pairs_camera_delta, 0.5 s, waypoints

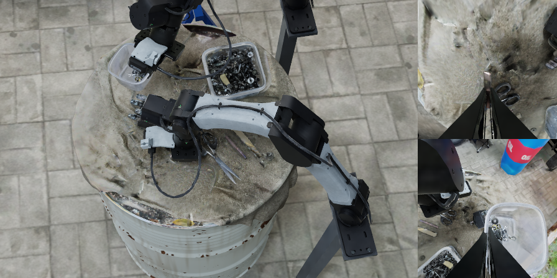R -137 -153 1500, -34 73 59, -89 -45 5, 3. L -59 36 1589, -6 42 91, -2 -91 42, 9. Camera 1533, 0 -38 -92

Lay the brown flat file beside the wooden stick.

R: position x=+3 y=+13 z=-6 rotation rx=+0.1 ry=+0.1 rz=+0.1 grip=-3 | L: position x=+140 y=-61 z=+15 rotation rx=+2.1 ry=+15.8 rz=+38.6 grip=-9
